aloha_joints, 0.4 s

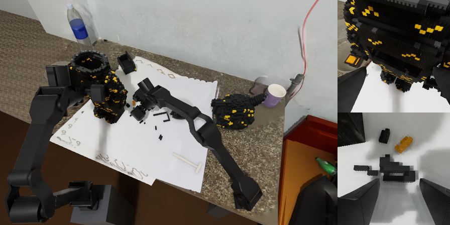R joints 42 150 131 -37 -7 -9, 456 129 32, 33 46 -82, 81 -59 0, 52. L joints 1 70 73 -43 0 1, 355 316 290, 77 1 -64, 1 -100 -1, 86. Camera -133 -1 861, 56 -1 -83, -1 -100 1
[0.016, 1.218, 1.279, -0.751, -0.003, 0.018, 1.00, 0.736, 2.621, 2.279, -0.638, -0.118, -0.163, 0.60]

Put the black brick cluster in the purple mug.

[0.016, 1.218, 1.279, -0.751, -0.003, 0.018, 1.00, 0.738, 2.652, 2.312, -0.640, -0.115, -0.159, 0.60]
